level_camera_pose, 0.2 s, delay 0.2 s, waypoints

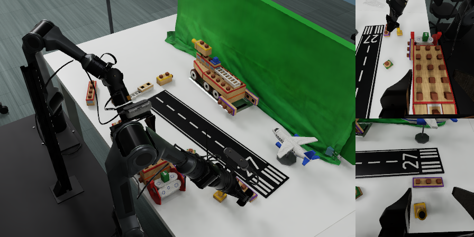R 183 941 727, 50 77 41, 63 0 -78, 99. L -123 879 863, 39 73 -57, -83 0 -56, 99. Camera 994, 0 67 74, 100 0 0
R546735432550577541563500422099 L469720466539573443417500444099

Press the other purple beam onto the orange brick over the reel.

R547737433550577541564500423099 L469720466539572443418499443100
